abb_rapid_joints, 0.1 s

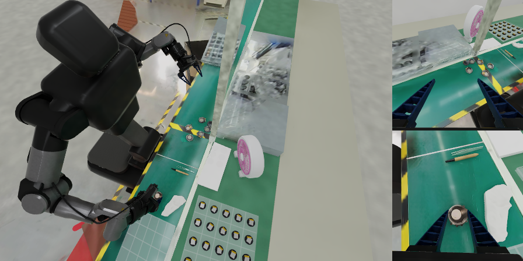R joints 2 -51 8 -91 95 -65 7, 279 -278 18, 15 55 -82, 97 -26 0, 44. L joints 30 24 54 -123 -87 -79 -38, 240 414 233, 75 -30 -59, -38 -92 0, 101. Camera 526 -336 962, -18 47 -86, 94 35 0
T_ROB_R: MoveAbsJ [1.7,-51.3,7.7,-90.9,95.3,-64.6,7.2], vmax, fine, tool0;
T_ROB_R: g_MoveTo 44.0;
T_ROB_L: MoveAbsJ [30.0,24.3,54.3,-123.3,-87.4,-78.9,-38.0], vmax, fine, tool0;
T_ROB_L: g_MoveTo 101.0;

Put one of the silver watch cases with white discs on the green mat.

T_ROB_R: g_MoveTo 4.1;
